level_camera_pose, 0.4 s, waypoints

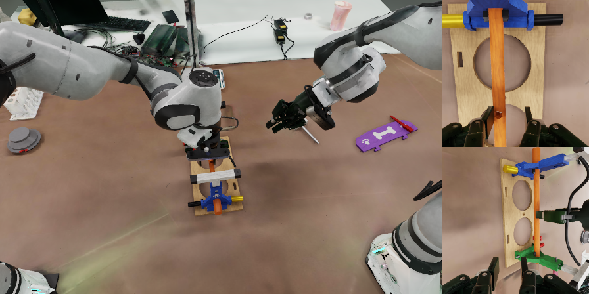R 168 689 628, -71 70 -10, -69 -72 -8, 31. L -49 780 553, -3 100 2, -99 -3 -14, 43. Camera 857, 0 79 62, 100 0 0
R542672407429570490431428492031 L488695388497600502401497486043

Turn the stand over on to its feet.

L490698388499600501401499487042
